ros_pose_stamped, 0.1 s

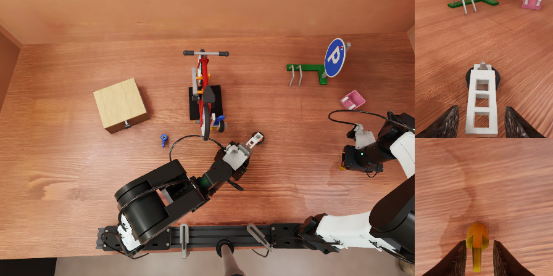R 211 -414 35, -1 0 -100, -19 -98 0, 23. L 261 -85 55, 66 -67 -33, -71 -71 1, 39. Camera 60 23 786, 32 2 -95, -1 -100 -2
right_pose: {position: {x: 0.2107, y: -0.4143, z: 0.0352}, orientation: {x: 0.995, y: -0.096, z: -0.003, w: 0.001}}
right_gripper: {position: 0.0232}
left_pose: {position: {x: 0.2611, y: -0.0852, z: 0.0546}, orientation: {x: 0.755, y: -0.311, z: 0.532, w: 0.224}}
left_gripper: {position: 0.0388}

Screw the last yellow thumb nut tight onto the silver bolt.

right_pose: {position: {x: 0.2095, y: -0.4123, z: 0.0332}, orientation: {x: 0.995, y: -0.099, z: -0.005, w: -0.002}}
right_gripper: {position: 0.0219}
left_pose: {position: {x: 0.2612, y: -0.0854, z: 0.0546}, orientation: {x: 0.755, y: -0.312, z: 0.532, w: 0.225}}
left_gripper: {position: 0.0396}
